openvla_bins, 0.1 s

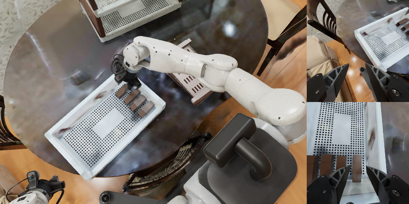R -134 -74 1252, -32 50 80, -72 -68 13, 41. L -380 284 1000, -14 -13 98, 96 -25 10, 43. Camera 1209, 0 -37 -93

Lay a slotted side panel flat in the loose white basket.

124 123 121 134 126 126 134 128 128 128 128 128 128 142
